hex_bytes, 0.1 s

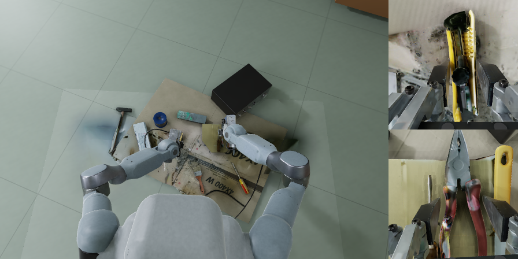R 193 1420 515, -3 93 37, 100 1 6, 50. L -76 1445 461, 10 91 41, 97 0 -23, 28. Camera 1461, 1 94 35, 100 -1 0

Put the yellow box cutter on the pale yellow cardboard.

82C80778380080080084A83680177D800800800FFF
